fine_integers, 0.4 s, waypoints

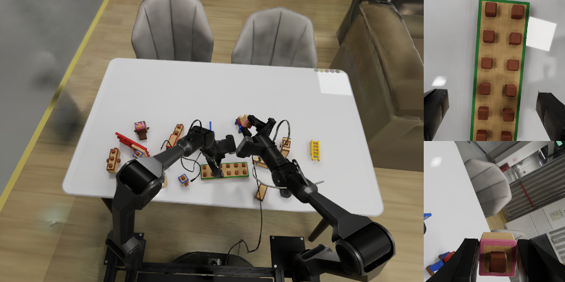R 382 -74 259, 87 47 -17, 38 -40 83, 30. L 324 13 67, 5 -28 -96, -99 -17 0, 79. Camera -101 13 960, 51 4 -86, 7 -100 0
38171,-7404,25913,15983,14858,17778,3039,32405,1261,6724,22477,-18941,3322,7889

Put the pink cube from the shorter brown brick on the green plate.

38974,-7063,18158,18586,17985,13542,0,33635,9216,11939,24451,-16992,4355,7966
